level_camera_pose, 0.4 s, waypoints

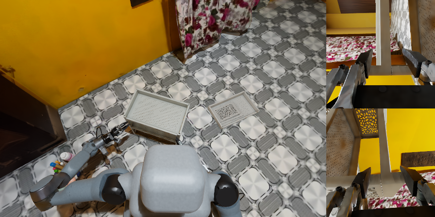R 74 1062 271, -52 0 86, 0 -100 0, 54. L -267 1064 386, 78 0 62, 0 100 0, 52. Camera 1444, -1 90 43, 100 2 0
R519766318448500586500400500054 L433766347578500562500600500052

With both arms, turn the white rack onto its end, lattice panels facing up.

R514766325448500585500400500052 L439766351578500562500600500052
